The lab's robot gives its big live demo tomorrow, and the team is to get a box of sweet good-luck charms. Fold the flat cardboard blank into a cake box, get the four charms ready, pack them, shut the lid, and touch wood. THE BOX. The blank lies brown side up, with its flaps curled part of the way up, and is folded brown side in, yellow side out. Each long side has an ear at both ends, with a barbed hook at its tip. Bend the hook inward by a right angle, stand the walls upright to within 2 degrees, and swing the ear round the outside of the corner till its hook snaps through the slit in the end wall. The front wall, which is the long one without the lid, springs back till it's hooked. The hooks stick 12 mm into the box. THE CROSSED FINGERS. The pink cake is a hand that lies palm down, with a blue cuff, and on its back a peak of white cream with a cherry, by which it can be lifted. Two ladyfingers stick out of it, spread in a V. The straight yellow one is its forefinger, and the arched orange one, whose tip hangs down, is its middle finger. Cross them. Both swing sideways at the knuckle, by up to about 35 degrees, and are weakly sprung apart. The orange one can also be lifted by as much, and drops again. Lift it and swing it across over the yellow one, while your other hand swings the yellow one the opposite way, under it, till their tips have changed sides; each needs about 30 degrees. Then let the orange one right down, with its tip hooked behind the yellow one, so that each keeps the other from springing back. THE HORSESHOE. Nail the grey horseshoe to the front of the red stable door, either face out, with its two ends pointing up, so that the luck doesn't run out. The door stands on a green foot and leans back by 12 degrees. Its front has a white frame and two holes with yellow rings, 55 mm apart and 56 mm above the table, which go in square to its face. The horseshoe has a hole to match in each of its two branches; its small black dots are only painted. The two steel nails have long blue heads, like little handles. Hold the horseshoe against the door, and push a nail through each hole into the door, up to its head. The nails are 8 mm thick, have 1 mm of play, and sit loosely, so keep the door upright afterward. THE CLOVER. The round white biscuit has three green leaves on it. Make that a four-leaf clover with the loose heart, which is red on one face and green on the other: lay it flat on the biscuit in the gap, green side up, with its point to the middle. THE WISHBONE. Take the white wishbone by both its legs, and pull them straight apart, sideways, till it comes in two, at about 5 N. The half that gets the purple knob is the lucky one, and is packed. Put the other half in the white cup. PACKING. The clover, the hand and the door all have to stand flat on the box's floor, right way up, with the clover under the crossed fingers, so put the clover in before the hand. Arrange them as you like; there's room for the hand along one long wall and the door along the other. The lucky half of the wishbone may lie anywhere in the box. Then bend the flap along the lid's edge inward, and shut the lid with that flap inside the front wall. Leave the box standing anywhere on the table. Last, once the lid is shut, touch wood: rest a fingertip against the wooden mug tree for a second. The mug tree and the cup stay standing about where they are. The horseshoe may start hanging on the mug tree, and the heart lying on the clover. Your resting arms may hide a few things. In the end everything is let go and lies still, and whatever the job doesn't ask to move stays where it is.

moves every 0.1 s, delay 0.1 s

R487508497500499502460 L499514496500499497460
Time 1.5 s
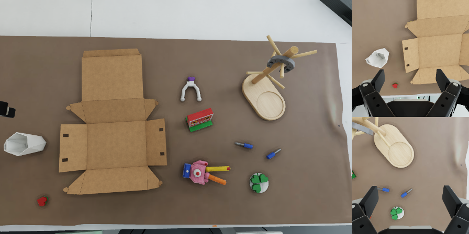C581 R616595279501599517599501488088e602556152 L400605266503600499600497497087e397556148

R475516495499499503460 L497528492500499494460
R463522492499498505460 L496540488500499491460
R467518492500499505471 L497534487501499491474
R466518489500500506488 L496533482501499490491
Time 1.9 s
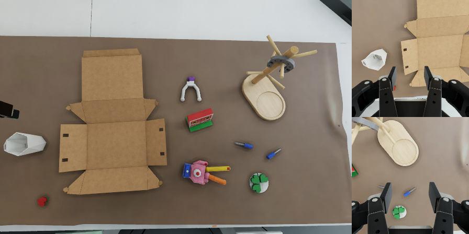C581 R610600278499599514600502490051e602556152 L399613266506600498600493498048e397556148

R464518487501500506495 L497532479502499490500
R460520486501500507500 L497535477503499489500
R467516487501501506500 L498528480503500490500
R466517486500501506500 L499530479503500490500
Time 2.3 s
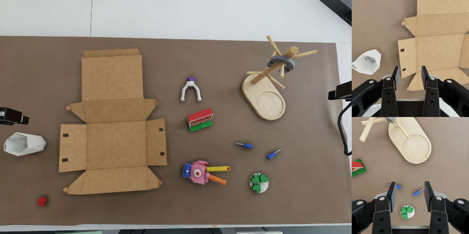C581 R600606277495599513600506493042e601555150 L398624263514599498599486500042e396556145

R464518486500501506500 L499532480502500489500
R460520486500500507500 L499536479502499489500
R467516488501501506500 L499528482502499491500
R467516488501501506500 L498529482503499490500
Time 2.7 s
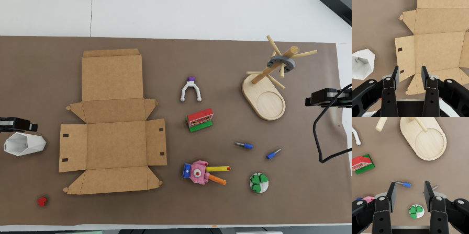C581 R589612274491599511599510494042e599555147 L396635259523597498597478502042e395555142

R465517487501501506500 L499530482503499489500
R460520486500501507500 L498535481504499488500
R468516488500501506500 L498527483503499491500
R467516488500501506500 L499528483503499491500
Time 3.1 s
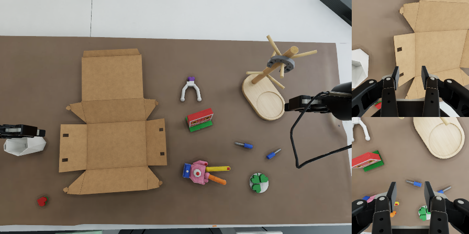C581 R579619272486598510599514496042e599554146 L395646256531595498595469503042e394555141

R466517488500501506500 L500529484503499490500
R461519487500501507500 L499534484504499488500
R468515489501501506500 L498527486503499490500
R468515488500501506500 L497530487503499491500
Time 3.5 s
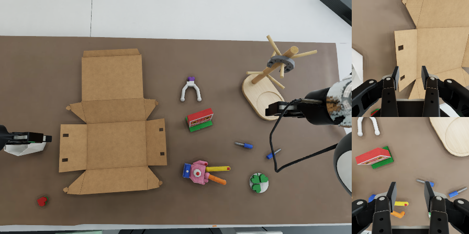C581 R569625270482598509598519497042e598554145 L394656252539592499592461504042e394555141

R466516488500501506500 L498532489503499490500
R462519487500501507500 L498538490503498489500
R469515489500501506500 L497532492502499491500
R468516489500501506500 L497521496501499494500
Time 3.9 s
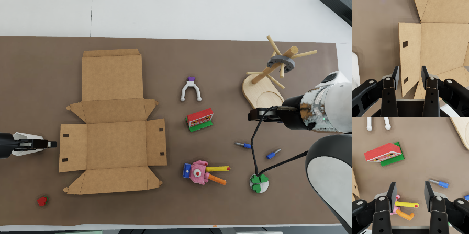C581 R559631267477597507597523499042e597554145 L394666248546589501589454505042e393555142

R466517490500501506500 L499509501502500496500
R461520490500501506500 L497506501
R468516492500501505500 L497506501
R467518493499501506500 L497506501
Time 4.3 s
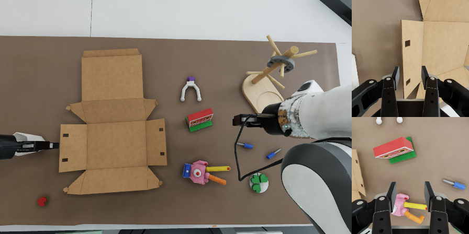C581 R550637264473596506596527500042e596554145 L394668247548587501587452505042e392556144

R465519494499501506500 L497506501
R460523495499501507500 L497506501
R467519497499501506500 L497506500
R466521496498501506500 L496507500
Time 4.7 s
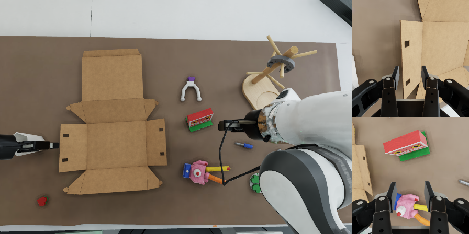C581 R540642261469595505595531502042e594555146 L394668247549587502587451504042e392556144

R464521496498501506500 L496507500
R460523496498500507500 L496506500
R467519497499500506500 L496507500
R466520497499500506500 L496507500
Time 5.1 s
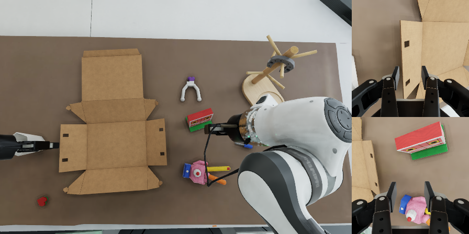C581 R530649259464593503593536502042e593555149 L394668247549587502587451504042e392556144

R464521497499500506500 L496507500
R459523495499499506500 L496507500
R467519497499499505500 L496507500
R466520497499499506500 L496507500
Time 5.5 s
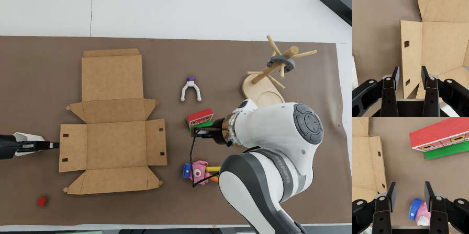C581 R520655257461592501592539503042e591556153 L394668247549587502587451504042e392556144

R464521497499500507500 L496506500
R461522497499499507500 L496507500
R467519497500499506500 L496507500
R470517498500498505500 L496507500
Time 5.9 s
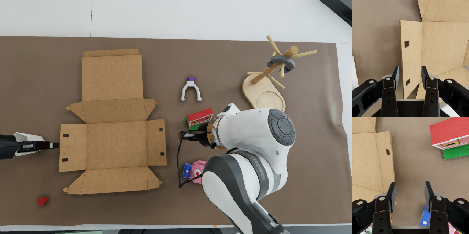C581 R510661255457590499590543503042e588558157 L394668247549587502587451504042e392556144

R474514500500498505500 L496507500
R476512500500499505500 L496507500
R478509502500499505500 L496507500
R480508503500499505500 L496507500
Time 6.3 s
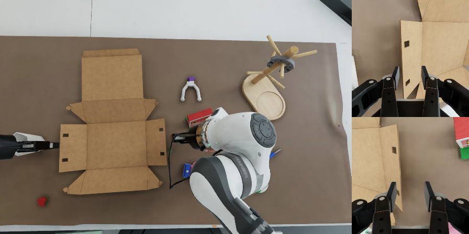C581 R504666253455589498589545503042e586559160 L394668247549587502587451504042e392556144

R482506504500499505500 L496507500
R484504505501499505500 L496506500
R484503505501499504500 L496507500
R484503505501499504500 L496507500
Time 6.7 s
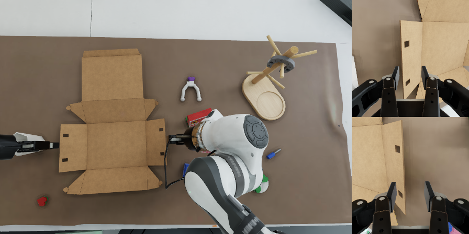C581 R501669252453588498588547504042e585560161 L394668247549587502587451504042e392556144

R483503505500499504500 L496507500
R485502505500499504500 L496507500
R488501507500499504500 L496507500
R490500508501499504500 L496507500
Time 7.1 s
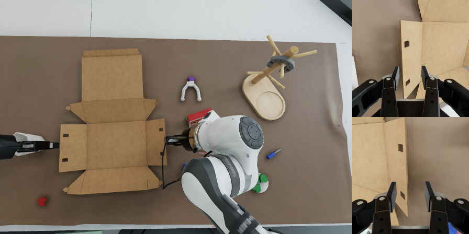C581 R498670251453588497588547504042e585561162 L394668247549587502587451504042e392556144

R491499508501500503500 L496507500
R491498507501500503500 L496507500
R491498507501500503500 L496507500
R491498507501500503500 L496507500
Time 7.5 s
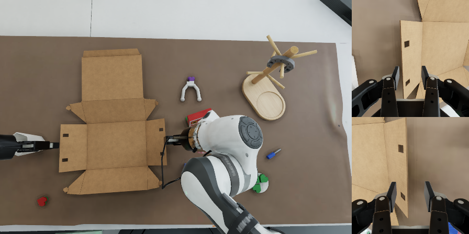C581 R498670251452588497588548504042e585561163 L394668247549587502587451504042e392556144

R492498507500500503500 L496507500
R492498506500500503500 L496507500
R492498506500500503500 L496507500
R492498506500500503500 L496506500
R492498506500500503500 L496507500
R492498506500500503500 L496507500
R493499506 L496507500
R495500505 L496506500
R497501503 L496506500
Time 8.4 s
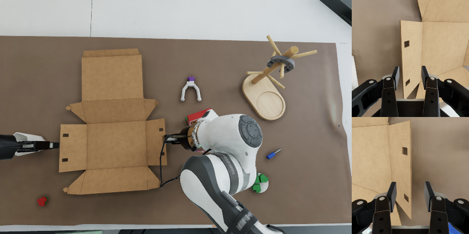C581 R497669252451587497587549504042e584561163 L394668247549587502587451504042e392556144

R498500502 L496507500
L496507500
L496507500
L496507500
L496507500
L496507500
L496507500
L496507500
R494506496 L498513496
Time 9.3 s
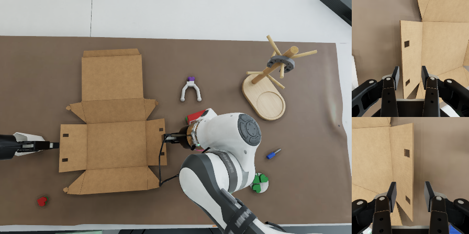C581 R496670253450587497587550504042e584562164 L394668247549587502587451504042e392556144

R488511493 L500520493
R489511493 L500520493
R489514494 L501525493
R491515495 L502528493
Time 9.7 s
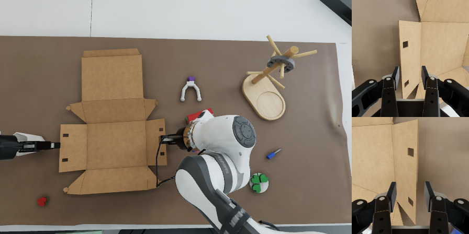C581 R493672252450586497586550505042e583562165 L395669247550586503586449504042e392556144

R492515496 L502530492
R494511497 L500529492
R494509497 L499529492
R495508498 L498529493
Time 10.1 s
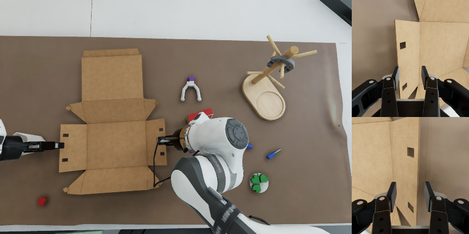C581 R491676251450586497586550505042e582564167 L397671247551586504586449504042e393556144

R494507498 L498530493
R494508499 L498531493
R493509499 L497532493
R494508499 L496532493
